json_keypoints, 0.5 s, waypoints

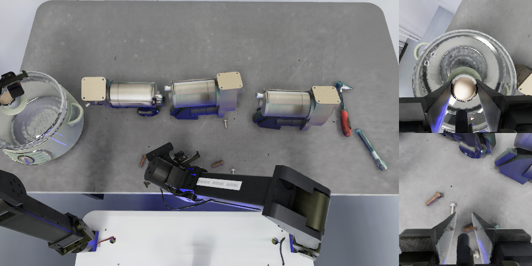R 229 84 40, 56 30 -77, 48 -88 2, 28. L 341 480 221, 25 14 -96, 50 -87 0, 45. Camera 9 -13 861, 35 0 -94, 0 -100 0
{"right": {"points": [161.6, 48.4, 132.2, 217.9, 104.7, 39.2, 240.8, 63.0, 40.1]}, "left": {"points": [310.7, 463.0, 335.5, 357.2, 451.9, 220.7, 324.7, 508.5, 220.6]}}

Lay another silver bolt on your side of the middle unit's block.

{"right": {"points": [153.7, 61.9, 135.8, 208.6, 119.6, 42.9, 232.5, 78.3, 43.7]}, "left": {"points": [313.1, 466.3, 332.9, 356.3, 467.2, 219.2, 336.5, 502.5, 219.1]}}
